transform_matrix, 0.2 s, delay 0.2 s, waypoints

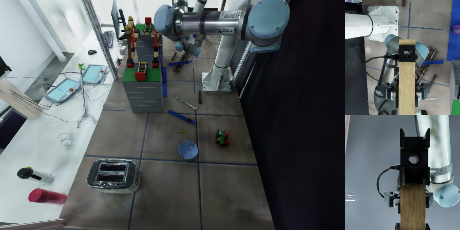R 414 -113 607, 34 29 89, -93 -4 37, 31. L 443 -80 683, -34 -29 -89, 93 5 -37, 34. Camera 384 1118 1019, 2 -57 -82, -100 -5 1
right matrix: -0.144 -0.928 0.344 0.414 0.956 -0.042 0.289 -0.113 -0.254 0.370 0.893 0.607; gripper: 0.031
left matrix: -0.151 0.928 -0.342 0.443 0.955 0.048 -0.292 -0.080 -0.255 -0.371 -0.893 0.683; gripper: 0.034

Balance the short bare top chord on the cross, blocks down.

right matrix: -0.149 -0.926 0.346 0.414 0.958 -0.050 0.281 -0.113 -0.243 0.374 0.895 0.606; gripper: 0.000
left matrix: -0.148 0.928 -0.343 0.431 0.956 0.045 -0.290 -0.080 -0.253 -0.371 -0.894 0.653; gripper: 0.050
